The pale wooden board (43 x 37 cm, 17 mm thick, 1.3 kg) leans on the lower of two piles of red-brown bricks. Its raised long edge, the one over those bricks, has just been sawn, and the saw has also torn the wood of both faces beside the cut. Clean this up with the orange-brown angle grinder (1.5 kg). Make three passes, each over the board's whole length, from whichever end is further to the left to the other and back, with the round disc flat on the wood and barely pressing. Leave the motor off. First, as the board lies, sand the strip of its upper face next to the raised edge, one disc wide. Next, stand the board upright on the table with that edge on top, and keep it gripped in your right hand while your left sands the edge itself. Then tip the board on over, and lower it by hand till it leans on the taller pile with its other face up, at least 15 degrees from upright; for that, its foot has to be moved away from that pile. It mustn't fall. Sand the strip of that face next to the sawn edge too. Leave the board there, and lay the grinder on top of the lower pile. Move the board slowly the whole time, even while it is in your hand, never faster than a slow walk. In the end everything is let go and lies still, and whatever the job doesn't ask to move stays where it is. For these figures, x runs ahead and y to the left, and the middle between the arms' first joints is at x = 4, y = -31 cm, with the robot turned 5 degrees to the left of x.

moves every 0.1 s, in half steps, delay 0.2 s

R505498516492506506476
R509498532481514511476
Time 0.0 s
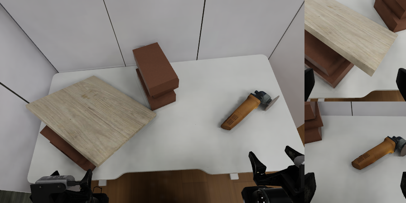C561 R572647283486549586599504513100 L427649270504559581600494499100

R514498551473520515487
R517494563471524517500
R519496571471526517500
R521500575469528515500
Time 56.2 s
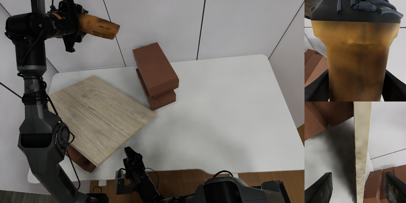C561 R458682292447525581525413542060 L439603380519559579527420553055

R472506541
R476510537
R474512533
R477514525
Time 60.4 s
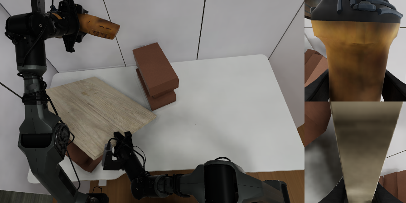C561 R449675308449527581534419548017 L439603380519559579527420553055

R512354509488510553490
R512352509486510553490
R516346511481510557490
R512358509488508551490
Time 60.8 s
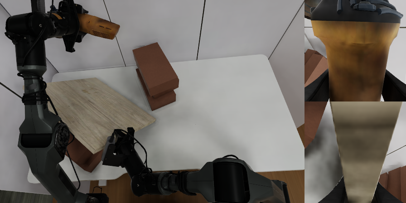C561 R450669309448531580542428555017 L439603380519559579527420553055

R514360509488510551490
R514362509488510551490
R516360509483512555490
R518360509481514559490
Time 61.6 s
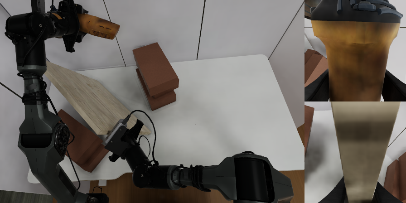C561 R455659311449537577567461563017 L439603380519559579527420553055

R514386499486520553490
R512392497488522551490
R510398494490522548490
R512402497494522542490
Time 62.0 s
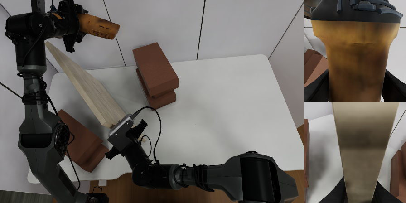C561 R457655311451539578578479559017 L439603380519559579527420553055

R512406499498520538490
R510420498503514528490
R508436498507508520490
R506456496509504514490
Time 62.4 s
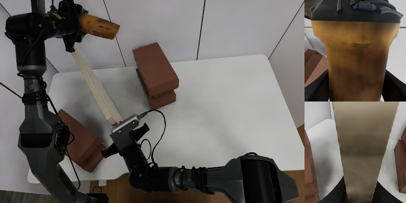C561 R457654310455540580586496551017 L439603380519559579527420553055

R506470492512502511490
R504472492512502509490
R504476492510500508490
R504486490508500506490
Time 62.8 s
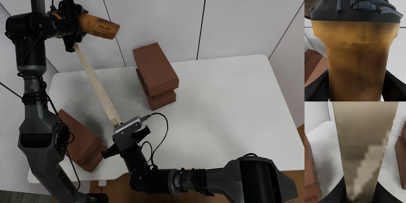C561 R458654309455539580587500549017 L439603380519559579527420553055

R502492490508500504490
R503496488506500504490
R503500486
R503506486
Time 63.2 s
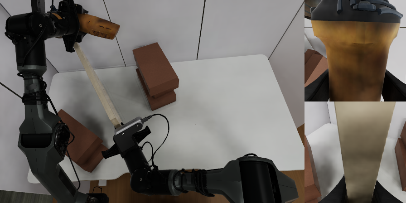C561 R458654309454537581587501549017 L439603380519559579527420553055

R503510484502500500490
R501514484
R501514484
R501514484
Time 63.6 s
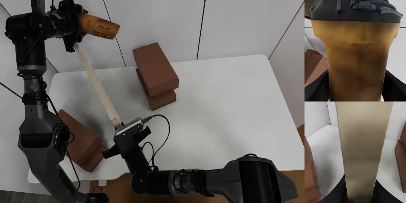C561 R458654309454535582587501549017 L439603380519559579527420553055

R503514484
R503512484
R503514484
R503514484
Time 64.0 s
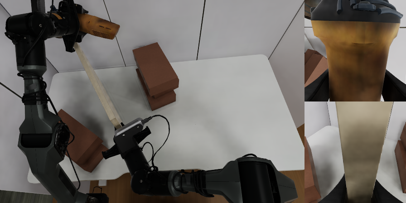C561 R458654309454535582587500549017 L439603380519559579527420553055

R503512486
R501512488
R498512490
R498510492
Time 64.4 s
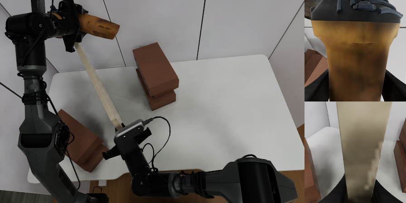C561 R458654309455534583588501548017 L439603380519559579527420553055

R498510492
R498510492
R498510492 L502506502498502500490
R498510492 L504512504498504500490
R498510492 L508516506498508502490
R498510494 L510520508496508502490
R498510494 L508522510496508500490
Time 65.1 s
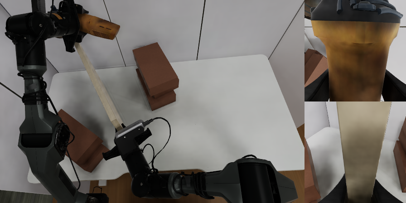C561 R459654308455533583588501548017 L439603380519559578528420553055

R498510494 L508524510496508500490
R498510494 L506522508496510500490
R498510494 L508520506496508500490
R496510494 L506522504496506500490
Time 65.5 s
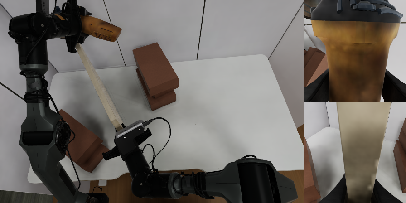C561 R459654308455533583588501548017 L440606381522560577531421553055

R498510494 L506522502
R498510494 L504522502
R498510494 L504516502
R498510494 L500500500500500500490
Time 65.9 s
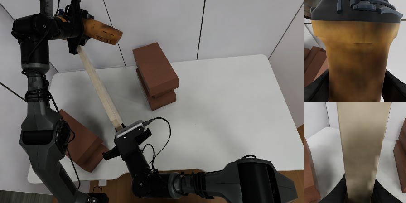C561 R459654308455533583588501548017 L440610382524562574533423554055

R498510494
R498510494
R496510494
R498510494
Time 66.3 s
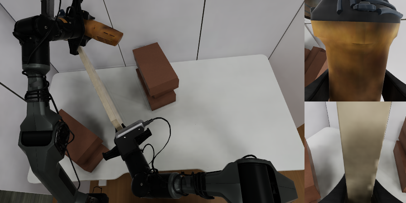C561 R459654308455533583588501548017 L440611382524562575533423554055

R498510494
R496510494
R498510494
R498510494
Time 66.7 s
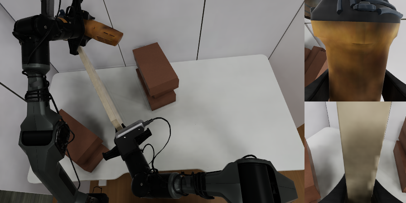C561 R459654308455533583588501548017 L440611382524562574533423554055

R498510494
R496510494 L513508481500504498490
R496510494 L526516461498506496490
R498510494 L537518438496508494490
R498510494 L548520422492508494490
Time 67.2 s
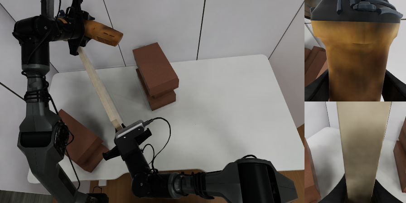C561 R459654308455533583588501548017 L440611381524562575533422554055

R498510496 L547520434492506494490
R498510496 L553520430492508494490
R498510496 L553522428492508494490
R498510498 L550524424492506496490
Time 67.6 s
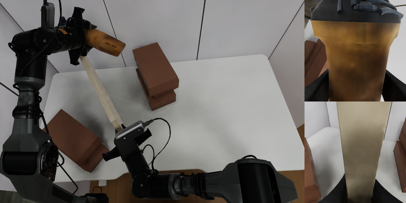C561 R459654308455533583588500548017 L444611370526561575535422552056

R498510498 L552526418490508496490
R498510498 L550526416490510496490
R498510498 L548528418490510498490
R498510498 L546530418490512498490
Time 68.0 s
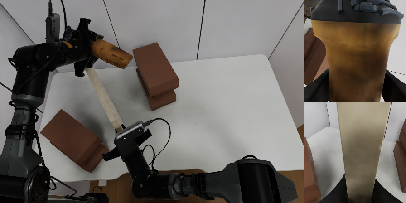C561 R459654308455533583588500548017 L451611358529561573536422551056

R498510498 L546530416490512498490
R498508500 L544532416488514499490
R500506500 L533532443488510499490
R500506500 L531532443488510499490
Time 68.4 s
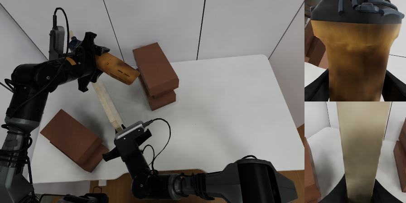C561 R459654308455533583588500548017 L457611344534561571538422549056

R500506500 L533534435488512501490
R500506500 L538534424490516502490
R500506500 L542534414488520501490
R498506500 L540534414486522501490
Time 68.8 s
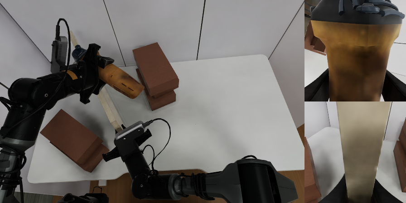C561 R459654308455533583588500548017 L461611333538561569541421547056

R498506500 L540532416488522501490
R500504500 L531534443488516501490
R500504500 L531534441488518501490
R500504502 L531534437488520503490
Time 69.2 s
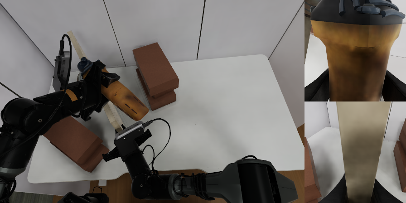C561 R459654308455533583588500548017 L466611319546561564545421542056

R498504500 L536532424488526503490
R498504500 L531532441486520503490
L529532439488522503490
L529534433486526503490
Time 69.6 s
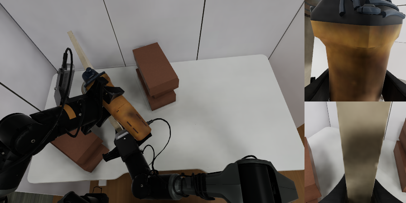C561 R459654308455533583588500548017 L469611308552561559549421538056

L532532423488530505490
L529532441488524505490
L529534437488526505490
L529532435488528503490
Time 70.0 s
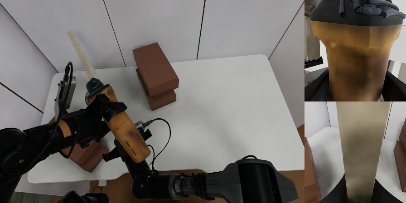C561 R459654308455533583588500548017 L472611297559561552553422532056

L527532433488530505490
L527528437488530505490
R500504502 L529528445488528505490
R500504502 L522526491488512505490
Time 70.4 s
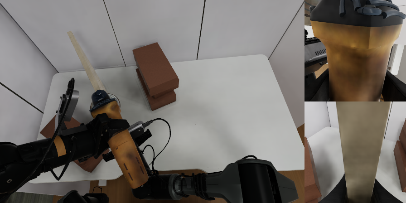C561 R459654307454533583588500548017 L474611286566561544556421525056

L519526531490498506490
R498504502 L511524571492482506490
R498504502 L506524596492474506490
L506524590492476506490
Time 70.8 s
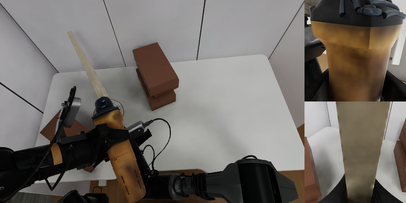C561 R459654307454533583588500548017 L474611282569561539557421524056

L502526596492474506490
L497526600492474504490
L493526608492470504490
L489524614494470504490
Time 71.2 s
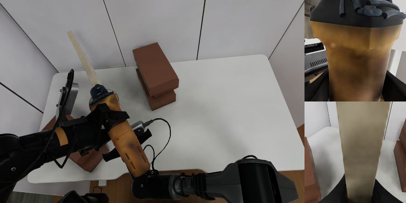C561 R459654308454533583588500548017 L473610294563561548553421531056

L487524612494472504490
L485524611494474504490
L481524609494476502490
L479522609494478502490
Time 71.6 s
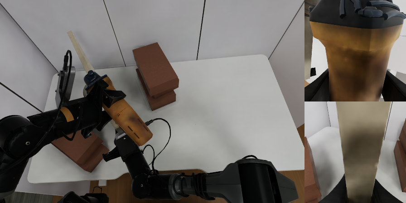C561 R459654308454533583588500548017 L470610308555561557547421539056

L479522605494480502490
L479520605496482502490
L477520603496484502490
L475518601498484500490
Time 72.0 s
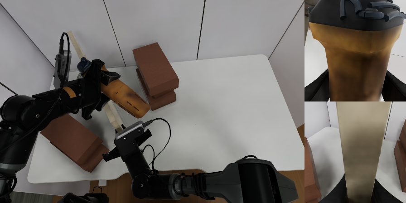C561 R459654308454533583588500548017 L466610323547561564541421546056

L473518601498486500490
L471516599498486500490
L474518595496488500490
L472516593496488498490
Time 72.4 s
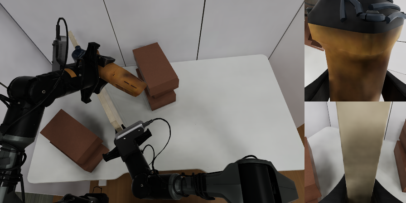C561 R459654308454533583588500548017 L461611337541561568537421549056

L470514595496490498490
L470514589498492498490
L468514589498494500490
L470510585498494498490
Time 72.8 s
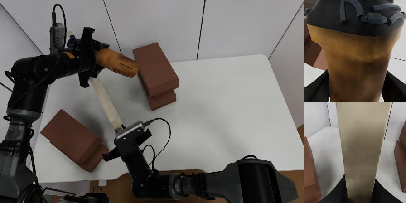C561 R459654308454533583588500548017 L455611351536561571532421552055

L470512583496494498490
L470508581
L466510581496496498490
L473508569
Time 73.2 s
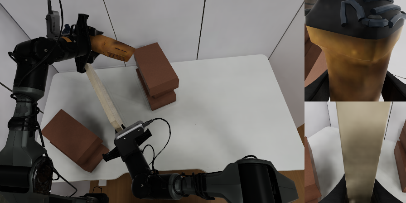C561 R459654308454533583587500548017 L449611365532560573529420553055

L471506567498500498490
L471508563498500498490
L482504543
L488506535498498496490
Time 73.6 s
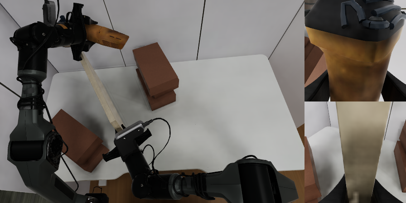C561 R459654308454533583587500549017 L443611378530561574528421554055

L495502528500496496490
L500474506506498496490
L503448484512500499490
L505452480510502500490
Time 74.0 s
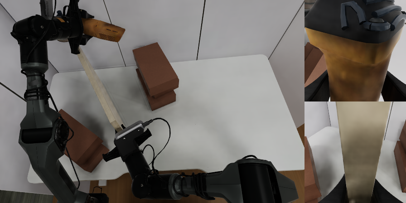C561 R459654308454533582587500549017 L440611385529560575525420554055

L505458482508502500490
L503468486506502500490
L502482490
L504492494
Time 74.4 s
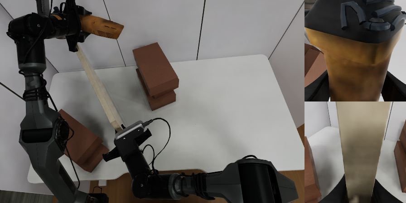C561 R459654308454533582587500549017 L440607384529557577526418551055

L504494494
L502492496
L502492496
L502494496
